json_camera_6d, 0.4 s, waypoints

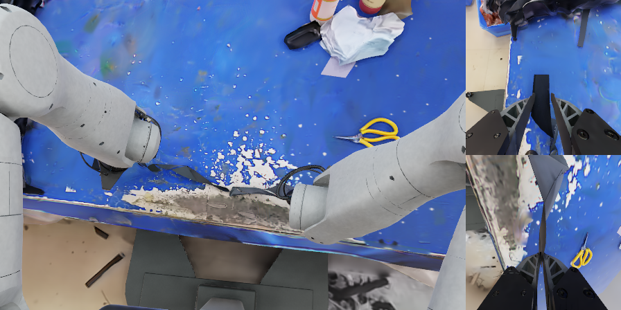R 222 101 845, 30 4 95, 14 -99 0, 4. L -296 24 874, -41 22 88, 15 -94 30, 33. Camera 902, 0 -31 -95
{"right": {"position": [0.222, 0.101, 0.845], "rotation": [-0.944, -0.136, 0.300, 0.143, -0.990, 0.002], "gripper": 0.004}, "left": {"position": [-0.296, 0.024, 0.874], "rotation": [-0.898, -0.261, -0.355, 0.154, -0.941, 0.302], "gripper": 0.033}}

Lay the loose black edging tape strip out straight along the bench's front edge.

{"right": {"position": [0.227, 0.108, 0.857], "rotation": [-0.943, -0.142, 0.302, 0.142, -0.990, -0.019], "gripper": 0.000}, "left": {"position": [-0.306, 0.028, 0.888], "rotation": [-0.898, -0.257, -0.357, 0.148, -0.941, 0.303], "gripper": 0.000}}
